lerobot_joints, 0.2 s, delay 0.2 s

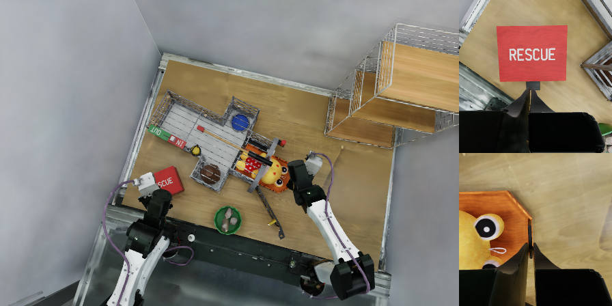R joints 31 97 66 -37 19 39, 327 -151 64, 47 -10 -88, -22 -98 0, 5. L joints -8 34 46 -68 -27 -34, 142 348 155, 54 39 -74, 59 -81 1, 0. Camera 172 93 1117, 19 4 -98, 23 -97 0
{"right_j1.pos": 31.1, "right_j2.pos": 97.1, "right_j3.pos": 65.9, "right_j4.pos": -36.7, "right_j5.pos": 19.3, "right_j6.pos": 39.3, "right_grip.pos": 6, "left_j1.pos": -7.7, "left_j2.pos": 34.0, "left_j3.pos": 45.9, "left_j4.pos": -68.0, "left_j5.pos": -27.2, "left_j6.pos": -34.4, "left_grip.pos": 0}

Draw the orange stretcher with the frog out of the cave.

{"right_j1.pos": 22.9, "right_j2.pos": 87.5, "right_j3.pos": 56.8, "right_j4.pos": -34.0, "right_j5.pos": 15.9, "right_j6.pos": 29.7, "right_grip.pos": 0, "left_j1.pos": -8.1, "left_j2.pos": 34.3, "left_j3.pos": 46.0, "left_j4.pos": -68.1, "left_j5.pos": -27.8, "left_j6.pos": -34.7, "left_grip.pos": 0}
